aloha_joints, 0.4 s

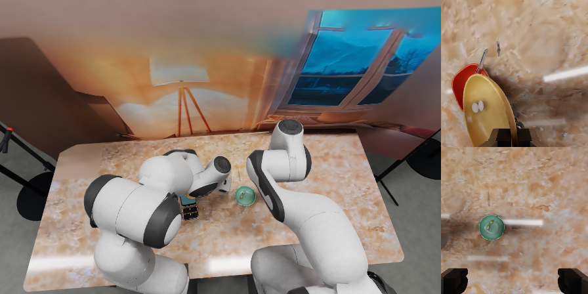R joints 1 -37 -1 -159 0 120 44, 329 -221 315, -2 1 -100, 2 -100 -1, 78. L joints -16 4 -12 -154 36 147 -2, 348 62 124, 7 32 -95, -22 -92 -32, 5. Camera -99 -12 1235, 51 -1 -86, -5 -100 -2
[-0.287, 0.064, -0.207, -2.681, 0.632, 2.559, -0.031, 0.06, 0.014, -0.653, -0.018, -2.768, 0.004, 2.095, 0.770, 1.00]

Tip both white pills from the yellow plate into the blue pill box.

[-0.350, -0.029, -0.273, -2.784, 0.508, 2.573, -0.092, 0.00, 0.014, -0.653, -0.018, -2.768, 0.004, 2.095, 0.770, 1.00]
